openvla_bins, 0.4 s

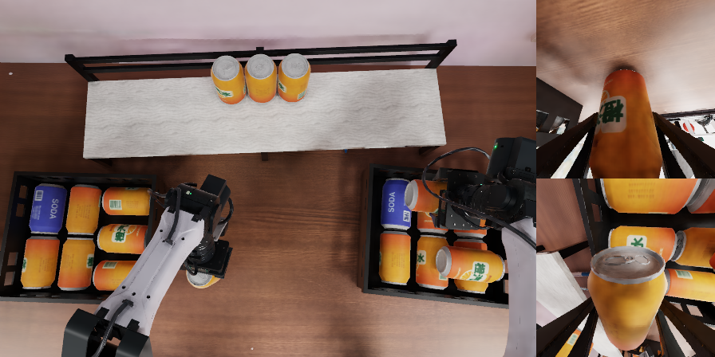R 342 38 708, -10 0 100, -9 100 -1, 66. L -137 198 760, -5 64 77, 98 18 -9, 66. Camera 849, -1 -19 -98

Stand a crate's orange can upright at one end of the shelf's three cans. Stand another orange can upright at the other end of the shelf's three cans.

125 119 126 139 133 120 69 128 128 129 128 127 128 234
